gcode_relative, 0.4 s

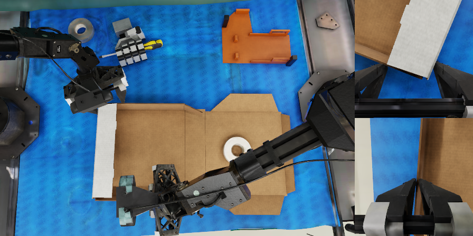R -226 51 62, -7 39 -92, 100 1 -7, 3. L 26 165 52, -41 -18 -90, -31 95 -5, 62. Camera -170 -7 771, 20 -1 -98, -6 -100 0

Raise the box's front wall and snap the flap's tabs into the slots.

T1 G91 G1 X0.0 Y0.0 Z0.6 A0.1 B-0.2 C0.1 S0.0
T2 G91 G1 X-0.3 Y-1.4 Z0.4 A0.0 B0.0 C0.0 S62.4
